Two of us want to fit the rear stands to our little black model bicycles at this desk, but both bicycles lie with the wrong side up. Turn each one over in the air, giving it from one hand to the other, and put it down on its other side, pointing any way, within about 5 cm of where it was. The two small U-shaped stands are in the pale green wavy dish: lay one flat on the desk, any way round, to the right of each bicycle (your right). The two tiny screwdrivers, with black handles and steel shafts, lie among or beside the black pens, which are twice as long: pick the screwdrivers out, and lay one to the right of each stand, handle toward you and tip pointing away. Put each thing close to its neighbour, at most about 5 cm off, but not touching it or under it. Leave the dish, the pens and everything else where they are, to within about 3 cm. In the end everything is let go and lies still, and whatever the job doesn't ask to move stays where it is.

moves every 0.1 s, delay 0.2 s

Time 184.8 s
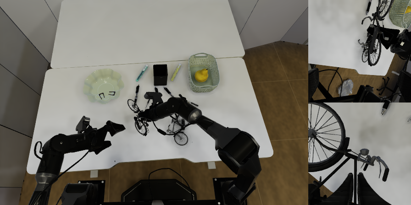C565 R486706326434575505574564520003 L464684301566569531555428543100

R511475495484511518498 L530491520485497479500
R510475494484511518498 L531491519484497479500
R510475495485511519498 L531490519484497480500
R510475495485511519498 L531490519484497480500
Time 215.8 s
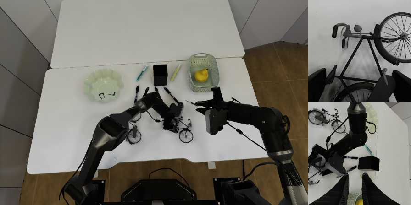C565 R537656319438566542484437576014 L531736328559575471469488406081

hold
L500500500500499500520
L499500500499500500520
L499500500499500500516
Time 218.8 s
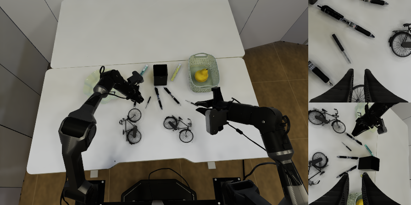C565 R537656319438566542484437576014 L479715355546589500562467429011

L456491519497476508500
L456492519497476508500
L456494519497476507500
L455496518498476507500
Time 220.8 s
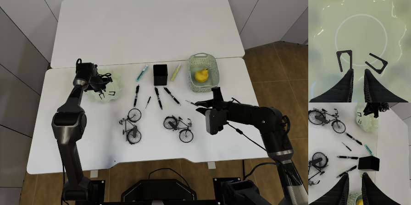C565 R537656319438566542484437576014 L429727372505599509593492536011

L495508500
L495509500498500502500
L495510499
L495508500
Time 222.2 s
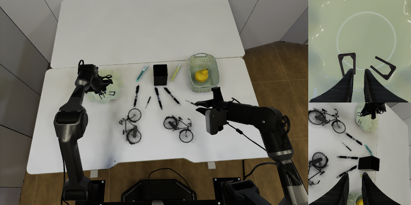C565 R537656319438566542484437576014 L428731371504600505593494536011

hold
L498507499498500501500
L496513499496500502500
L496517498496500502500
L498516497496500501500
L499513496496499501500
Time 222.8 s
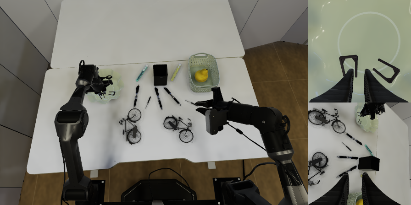C565 R537656319438566542484437576014 L427735371502600503593497536011

L500511497497500500500
L500509498
L501507498498500500500
L501504499
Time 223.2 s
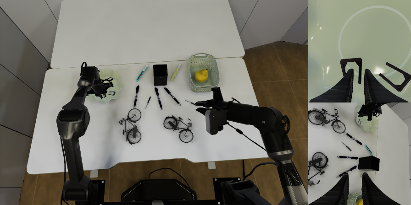C565 R537656319438566542484437576014 L427739369502600500593499537011

L501504499
L501504499
L500504499
L500503499
L501504499
L501503499
L500503499
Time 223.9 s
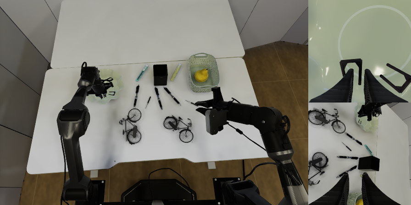C565 R537656319438566542484437576014 L427739370502600499593499537011

L500503499499500500489
L500503499499500500489
L501502499
L501502498
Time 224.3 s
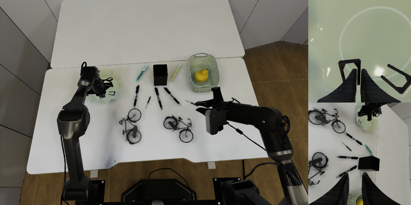C565 R537656319438566542484437576014 L426739370502600499593499537002

L501502498
L501498500501500500499
L501494501
L501486503503500500499
L501478505505500500499
L500466507508500500499
L500455510511500500499
L501460509510500500499
L501471507507500500499
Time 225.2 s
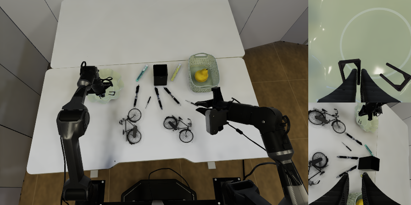C565 R537656319438566542484437576014 L426734370501600502593498537002

L501482504504500500499
L501486503503500500499
L501486504504501500499
L501486504504501500499
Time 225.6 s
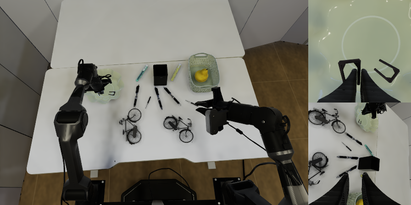C565 R537656319438566542484437576014 L426731371501600505593497537002

L501487503503501500499
L501491502
L501496501
L501498501
L500498501
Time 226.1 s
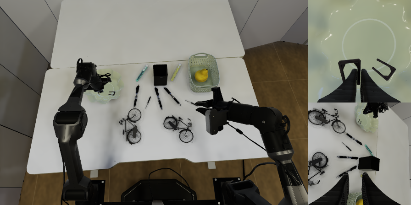C565 R537656319438566542484437576014 L426728372501600507593496537002

L500498501
hold
hold
hold
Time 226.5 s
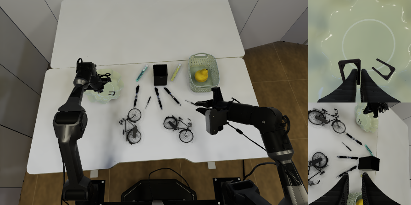C565 R537656319438566542484437576014 L426728372501600508593496537002

L507493501502499499499
L513486501503497499499
L522479498504496499499
L528476493504494499499
L532479487502494499499
L533483483501493499499
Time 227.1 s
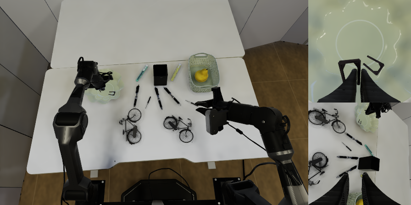C565 R537656319438566542484437576014 L432720373502599513592493538002

L533490479499493500499
L533495476498492500499
L532500474498492500499
L531502473498493499499
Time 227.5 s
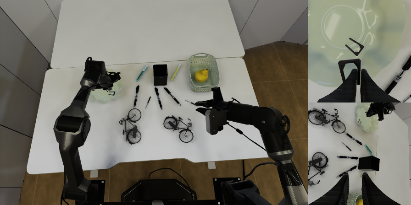C565 R537656319438566542484437576014 L444714367502599514590492544002

L531504473499493499499
L531505474499493499499
L531506473499493499499
L530507472499493499499
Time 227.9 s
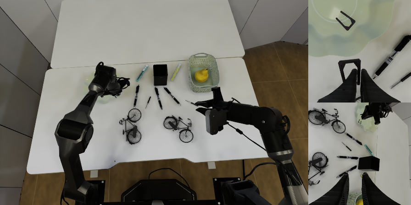C565 R537656319438566542484437576014 L455714358501599512586493550002

L529508472499493499499
L529509472499493499499
L529510472499493499499
L529510471499493498499
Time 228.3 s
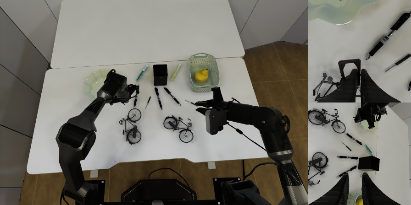C565 R537656319438566542484437576014 L465715349501599511583493555002

L528511470500493498499
L527512470500493498499
L527513470500493498499
L527514471500493498499
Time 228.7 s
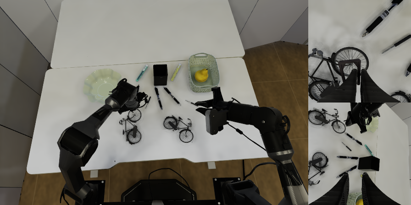C565 R537656319438566542484437576014 L475717339502599510579492560002

L526516471500492498499
L525518471500492498499
L523522472500492498499
L521526473500492498499
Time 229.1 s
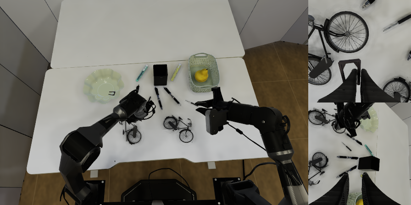C565 R537656319438566542484437576014 L485720329504599511575490565002

L517530477500492498499
L512531481500492498499
L508531485500493499499
L503530491500495500499
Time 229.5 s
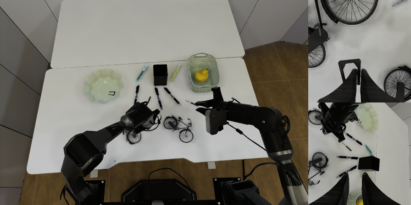C565 R537656319438566542484437576014 L492726322506599513569487571002

L500527495499497501499
L497524497
L496520497
L496519497
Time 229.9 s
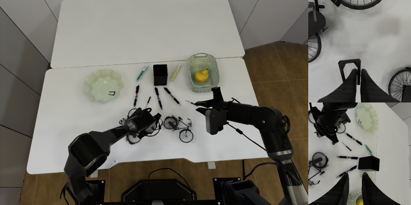C565 R537656319438566542484437576014 L493732320507599514567486573002

L496519497
L496520497
L495518497
L495517497
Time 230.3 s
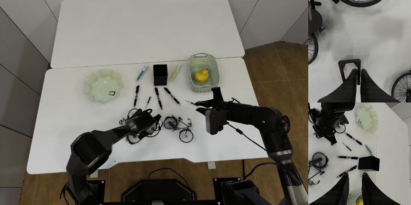C565 R537656319438566542484437576014 L493735320507599514567485573002

L495516497
L495514497
L495513497
L495511497
